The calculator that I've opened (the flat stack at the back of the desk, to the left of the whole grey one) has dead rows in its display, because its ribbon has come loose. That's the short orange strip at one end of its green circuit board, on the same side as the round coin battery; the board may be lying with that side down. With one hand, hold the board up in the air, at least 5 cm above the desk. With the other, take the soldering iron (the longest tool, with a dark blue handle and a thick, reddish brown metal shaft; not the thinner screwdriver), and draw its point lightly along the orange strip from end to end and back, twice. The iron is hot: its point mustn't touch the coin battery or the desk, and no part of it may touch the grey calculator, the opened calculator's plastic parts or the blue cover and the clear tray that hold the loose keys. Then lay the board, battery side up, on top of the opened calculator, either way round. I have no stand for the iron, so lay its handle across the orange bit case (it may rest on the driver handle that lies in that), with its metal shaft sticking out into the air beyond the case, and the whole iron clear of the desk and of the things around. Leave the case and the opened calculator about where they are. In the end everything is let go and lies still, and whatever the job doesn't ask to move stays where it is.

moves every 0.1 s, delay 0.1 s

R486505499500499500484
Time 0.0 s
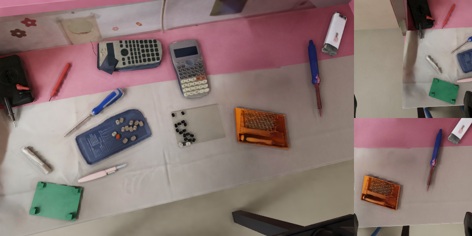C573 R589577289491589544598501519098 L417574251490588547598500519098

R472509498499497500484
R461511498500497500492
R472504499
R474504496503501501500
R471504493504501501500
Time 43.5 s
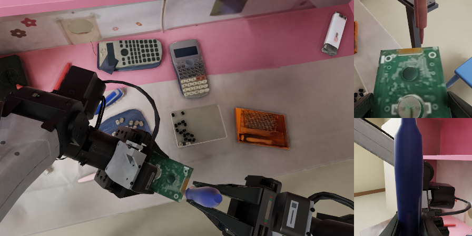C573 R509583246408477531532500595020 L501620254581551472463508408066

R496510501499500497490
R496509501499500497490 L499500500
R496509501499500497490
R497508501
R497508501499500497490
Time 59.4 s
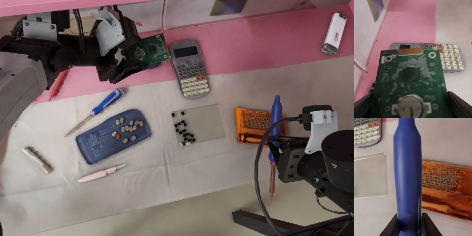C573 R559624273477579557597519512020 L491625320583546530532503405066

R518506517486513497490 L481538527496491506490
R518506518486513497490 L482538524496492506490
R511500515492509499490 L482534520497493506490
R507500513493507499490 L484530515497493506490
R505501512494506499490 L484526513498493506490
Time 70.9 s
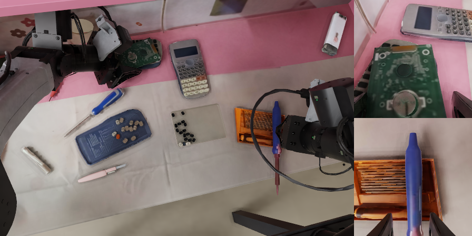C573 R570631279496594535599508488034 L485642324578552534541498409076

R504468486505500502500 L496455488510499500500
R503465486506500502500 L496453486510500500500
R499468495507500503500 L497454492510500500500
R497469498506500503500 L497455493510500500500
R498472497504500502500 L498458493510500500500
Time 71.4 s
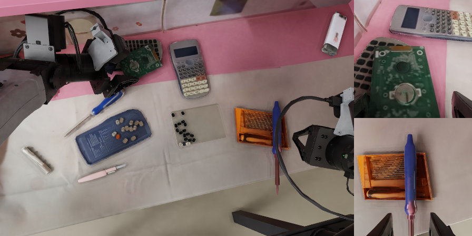C573 R573620273494591541598513488034 L484639318578552535541499409076

R497472497504500501500 L498459493510500500500
R497473499504500501500 L498459495511501500500
R497477500503500501500 L498460496510501500500
R498480500503500501500 L498461498510501500500
R497481500503500501500 L499462498510501500500
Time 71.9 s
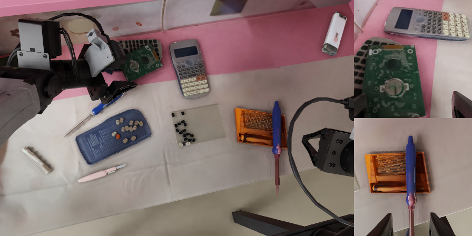C573 R573614270493590543598514488034 L483637314578552536542500409076

R497481500503500501500 L500462498511501500500
R497481500503500501500 L500462498511501500500
R498481500503500501500 L500462498510501500500
R498484501503500501500 L500463500510501500500
R497487502 L500464502510501500500
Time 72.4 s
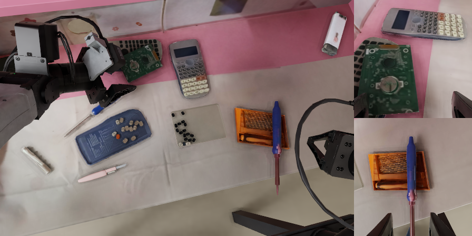C573 R574611269492589544598514488034 L482636312578551536542501409076

R497489502 L500465503510501500500
R497490502 L500465503509501500500
R497490502 L500465503509501500500
R497490503 L500465503509501500500
R497490503 L500465503509501500500
R497490502 L500465503510501500500
R497490503 L500465503510501500500
R497490503 L500465503509501500500
R497490503 L500465503509501500500
R497490503 L500465503509501500500
R497490502 L500465503509501500500
R498493502 L500465503509501500500
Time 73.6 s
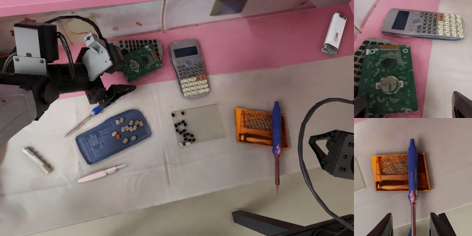C573 R573609269492589546598515488034 L482636311578551536542501409076

R499497501 L500465503509501500500
R499498501 L500465503509501500500
R499498501 L500468503508501500500
R499498501 L501477502506501500500
R499498501 L501489501503500500500
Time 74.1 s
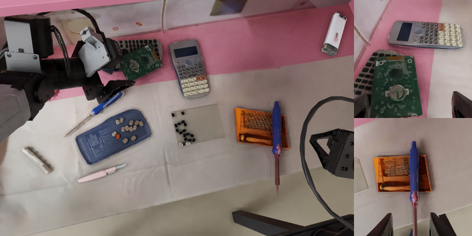C573 R573608269492588547598516488034 L482629312578549539541507409076

R499498501 L501496500
L501496500
L501496500
L501496500
L501496500
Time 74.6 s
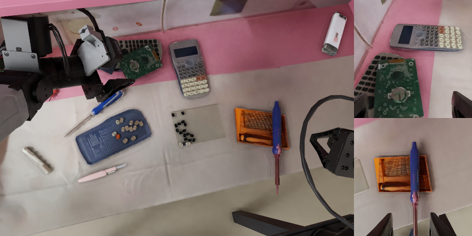C573 R573607270492588546598515488034 L482628312578549540541508409076

L501496500
L509501511502494503511
L516505521502489505511
L515509518499489505507
L518514516497488505500
L515515520498488505500
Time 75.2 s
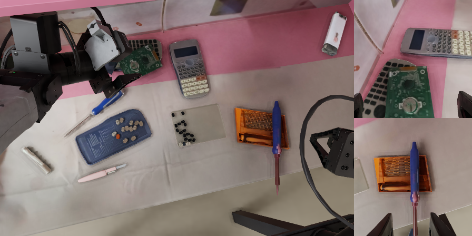C573 R573607270492588546598515488034 L485627317573549548547515413087

L513517521498487505500
L513519520497488505500
L509519517497491504500
L506522513497493503500
L504523511497495502500
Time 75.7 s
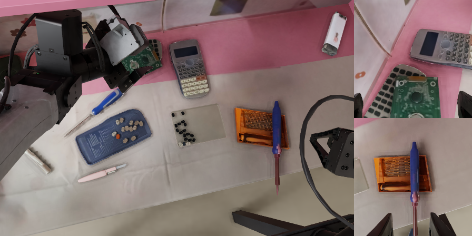C573 R573607270492588546598515488034 L489628322564553556556518419087

L505524509496497502500
L507525507496498502500
L508524507496498501500
L508524506496498501500
L507521506497499501500
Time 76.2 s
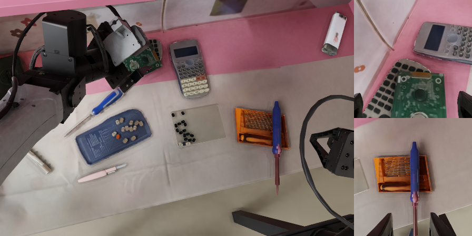C573 R573607270492588546598515488034 L489632323561555557558518420087

L507517506
L507514506
L507513506
L507513506
L505512503
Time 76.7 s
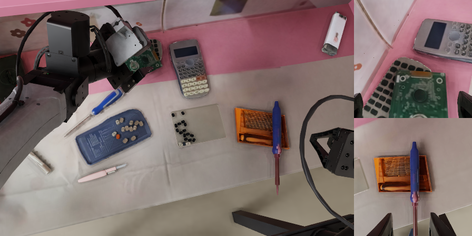C573 R573607270492588546598515488034 L490635324561555557558517420087

L503508502
L501503503
L501503503
L501503502
L501504502
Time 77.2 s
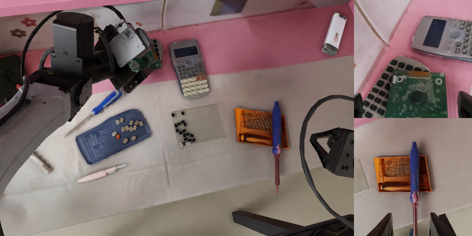C573 R573607270492588546598515488034 L490636324561556556558517420087

L501504502
L501504502
L501504502
L501504502
L501504501
L501502501
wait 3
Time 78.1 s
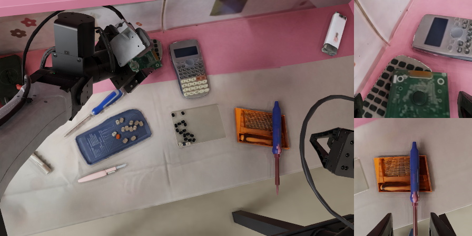C573 R573607270492588546598515488034 L490636324561556556559516421087

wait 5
L500504499499499500500
L500506498498498500500
L500509497497498501500
L500511497497498501500
L500512496497498501500
L500513497496497501500
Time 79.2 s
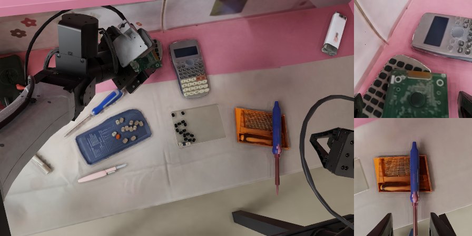C573 R573607270492588546598515488034 L491638324559557556560515421087

L501513497496497500500
L501512497497497500500
L500511497497498500500
L499510497
L498511497
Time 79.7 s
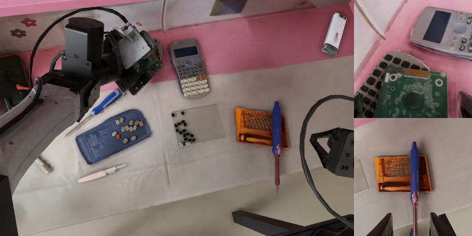C573 R573607270492588546598515488034 L492640324558559556562513423087

L498512496
L498511496
L498512496498500501500
L498513495497500501500
L498514495497500501500
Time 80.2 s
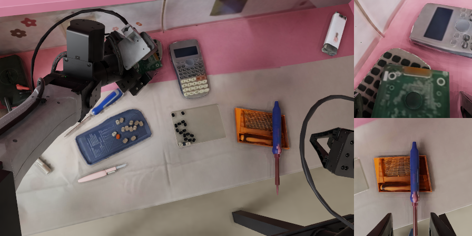C573 R573607270492588546598515488034 L492642325558559557562513423087

L498510495
L498507496
L498506496
L498506496
L498506496
L498506496
L498506496
L498506496
L498506496
L498506496
L498505496
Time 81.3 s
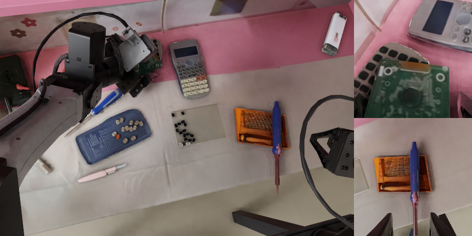C573 R573607270492588546598515488034 L492644324557560556562512423087

L499505496
L500500500500500500500
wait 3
L500498500
L500496501501500500500
L500496501501500500460
L500496501501500500460
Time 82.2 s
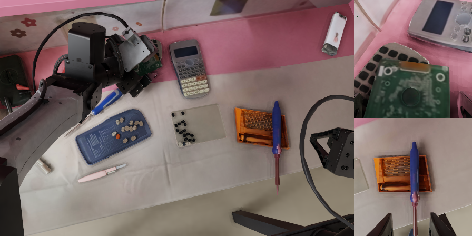C573 R573607270492588546598515488034 L492644324557559556562513423078

L500497499500500500460
L500497499500500500460
L500497499500500500460
L500497499500500500460
L500488501502500499490
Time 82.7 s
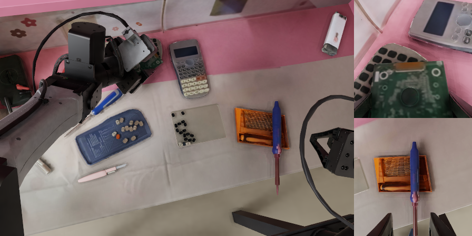C573 R573607270492588546598515488034 L492644325557559557562513423066

L500479502503500499490
L501472502505500499490
L501464503506500498490
L500462506506501499490
L500459509506502499490
L499461517504506499490
L499460523504509499490
L500463525507509498490
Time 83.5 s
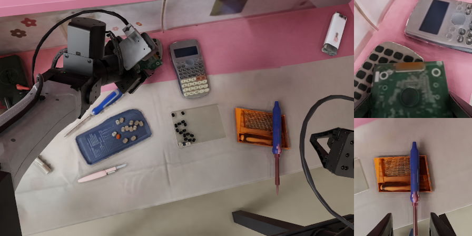C573 R573607270492588546598515488034 L492641324558563552560510421066

L495478520504508498490
L494491514499509499490
L494491514499509499490
L496485514503507498490
L498485511505505497490
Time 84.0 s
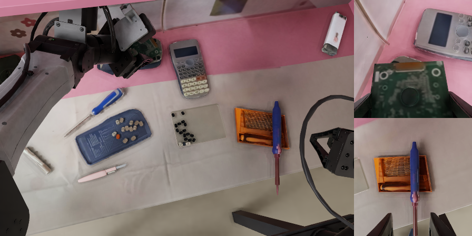C573 R573607270492588546598515488034 L490637330562565544553507415066

L499490508505504497490
L499495506503503498490
L499497506502502498490
L498493507503502498490
L498489507504501498490
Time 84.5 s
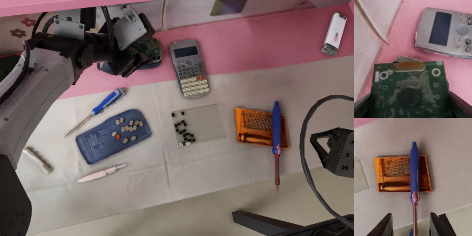C573 R573607270492588546598515488034 L491639330563565542551506414066

L498487508504501498490
L498487507504501498490
L498487508504501498490
L498487508504501498490
L498487508504501498490
L498487508504501498490
L498487508504501498490
L498489506503501498490
L498493504
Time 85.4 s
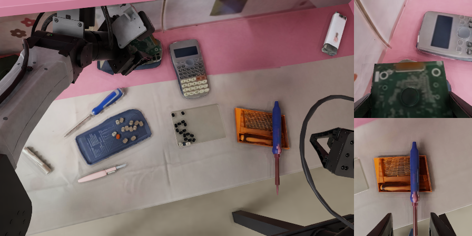C573 R573607270492588546598515488034 L490636331564563544551508414066

L499497502
hold
hold
hold
hold
L499503500
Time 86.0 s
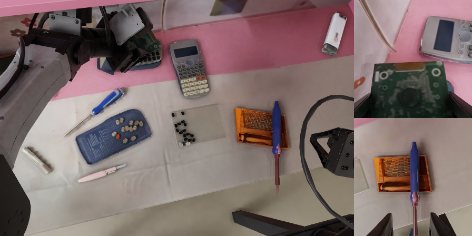C573 R573607270492588546598515488034 L490636332565562544550508414066

L497506500500500501490
L496507500
L496509500500501502490
L496510499
L496509499500501502490
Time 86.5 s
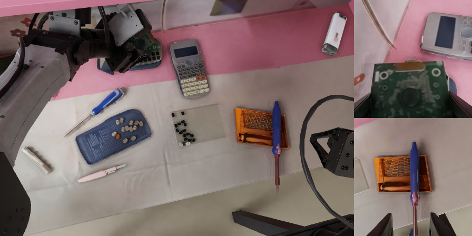C573 R573607270492588546598515488034 L489637332565563544550509414066

L497508499
L498507499
L499509498
L499510498498500501490
L499511498
